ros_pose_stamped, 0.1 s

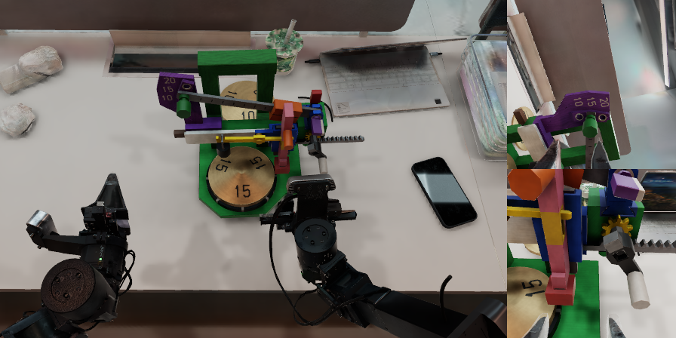R 381 -64 142, 95 17 -26, 17 -99 -1, 37. L 278 230 285, 99 16 -3, 6 -19 98, 19. Camera 17 -5 862, 48 4 -88, 11 -99 1
right_pose: {position: {x: 0.3812, y: -0.0642, z: 0.1425}, orientation: {x: -0.792, y: -0.065, z: -0.605, w: 0.056}}
right_gripper: {position: 0.0365}
left_pose: {position: {x: 0.2781, y: 0.2301, z: 0.2846}, orientation: {x: 0.518, y: 0.496, z: 0.573, w: 0.397}}
left_gripper: {position: 0.0188}

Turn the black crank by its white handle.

right_pose: {position: {x: 0.3843, y: -0.0977, z: 0.1384}, orientation: {x: -0.789, y: -0.067, z: -0.608, w: 0.053}}
right_gripper: {position: 0.0372}
left_pose: {position: {x: 0.2781, y: 0.2301, z: 0.2847}, orientation: {x: 0.518, y: 0.496, z: 0.573, w: 0.398}}
left_gripper: {position: 0.0179}
